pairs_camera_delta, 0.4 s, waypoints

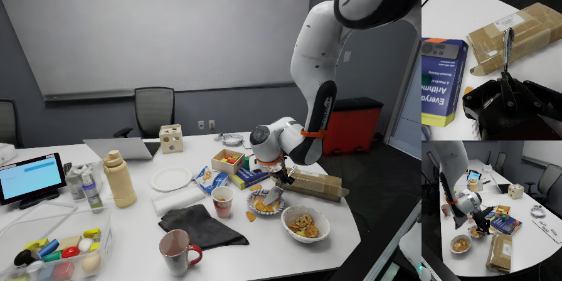R 313 179 880, 47 57 67, 58 38 -72, 7. Camera 630, -7 -90 -42

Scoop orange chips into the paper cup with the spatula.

position x=-5 y=+6 z=-2 rotation rx=-1.2 ry=-0.2 rz=+1.6 grip=-6
